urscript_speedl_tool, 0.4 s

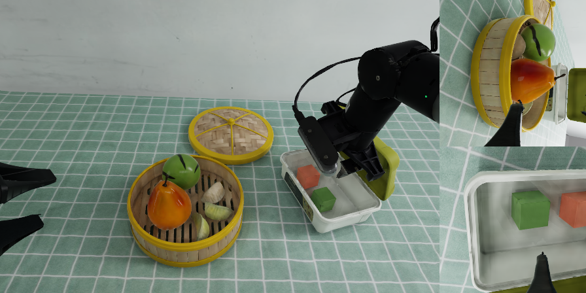R 215 389 400, 2 96 27, -34 -25 91, 46. L -239 348 269, 60 43 67, 41 -89 20, 80. Camera 530, 2 67 74, 100 -2 0

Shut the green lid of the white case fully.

speedl(in_tool([-0.153, 0.043, -0.074, -0.29, -0.04, -0.09]), a=5) # right
rq_move(186) # right
speedl(in_tool([0.000, 0.000, 0.000, 0.00, 0.00, 0.00]), a=5) # left
rq_move(50) # left
